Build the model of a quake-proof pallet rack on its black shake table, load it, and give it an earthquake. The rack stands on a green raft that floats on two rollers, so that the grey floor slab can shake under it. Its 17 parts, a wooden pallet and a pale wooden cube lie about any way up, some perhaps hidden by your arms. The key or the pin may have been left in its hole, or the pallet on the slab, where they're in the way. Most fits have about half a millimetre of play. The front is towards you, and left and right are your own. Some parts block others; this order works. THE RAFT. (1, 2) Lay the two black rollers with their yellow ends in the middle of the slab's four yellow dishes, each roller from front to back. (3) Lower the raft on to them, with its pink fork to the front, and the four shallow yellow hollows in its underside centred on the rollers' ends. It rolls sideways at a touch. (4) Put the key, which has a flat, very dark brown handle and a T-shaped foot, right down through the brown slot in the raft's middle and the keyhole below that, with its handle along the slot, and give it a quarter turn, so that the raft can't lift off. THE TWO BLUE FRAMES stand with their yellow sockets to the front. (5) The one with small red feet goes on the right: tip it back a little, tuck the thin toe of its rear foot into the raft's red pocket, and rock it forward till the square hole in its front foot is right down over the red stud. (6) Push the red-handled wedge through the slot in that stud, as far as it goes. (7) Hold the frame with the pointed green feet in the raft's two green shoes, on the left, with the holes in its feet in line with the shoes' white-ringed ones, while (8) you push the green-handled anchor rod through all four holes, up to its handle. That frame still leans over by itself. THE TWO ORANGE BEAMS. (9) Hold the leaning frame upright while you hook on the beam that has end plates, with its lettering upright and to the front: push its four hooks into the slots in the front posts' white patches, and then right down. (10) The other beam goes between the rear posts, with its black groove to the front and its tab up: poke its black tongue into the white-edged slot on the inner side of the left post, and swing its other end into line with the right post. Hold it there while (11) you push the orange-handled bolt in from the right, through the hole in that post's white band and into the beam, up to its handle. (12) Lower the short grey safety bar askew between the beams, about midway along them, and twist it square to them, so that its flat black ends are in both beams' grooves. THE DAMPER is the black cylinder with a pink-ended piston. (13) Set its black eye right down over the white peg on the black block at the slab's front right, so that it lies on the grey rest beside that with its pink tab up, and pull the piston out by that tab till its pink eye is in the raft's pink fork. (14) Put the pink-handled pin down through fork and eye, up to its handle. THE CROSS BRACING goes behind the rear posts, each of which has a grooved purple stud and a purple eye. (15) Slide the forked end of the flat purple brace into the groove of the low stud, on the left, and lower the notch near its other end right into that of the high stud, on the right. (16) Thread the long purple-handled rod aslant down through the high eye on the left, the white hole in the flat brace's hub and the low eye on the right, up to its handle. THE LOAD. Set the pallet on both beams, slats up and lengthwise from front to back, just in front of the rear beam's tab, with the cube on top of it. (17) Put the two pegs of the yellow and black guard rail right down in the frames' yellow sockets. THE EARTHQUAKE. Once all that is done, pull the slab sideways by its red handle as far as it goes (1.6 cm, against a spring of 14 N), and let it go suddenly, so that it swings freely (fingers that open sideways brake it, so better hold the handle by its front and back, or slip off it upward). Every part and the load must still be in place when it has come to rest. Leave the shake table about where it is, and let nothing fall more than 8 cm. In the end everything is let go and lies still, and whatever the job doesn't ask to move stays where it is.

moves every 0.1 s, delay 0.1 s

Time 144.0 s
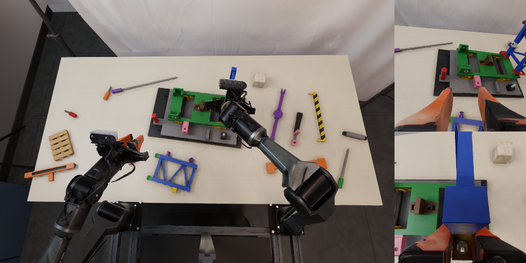C570 R521696345504583555599505485018 L446679308528558576596480480028

R505504499 L490489497513506515500
R504502499 L492490497509504510500
R503501499 L496492498506502505500
L497494499504501503500
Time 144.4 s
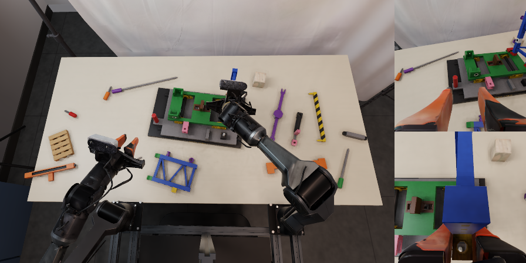C570 R522698345505584554599504485018 L442677306525553581596499472028

L498496500
L499496500
L499496500
L499496500
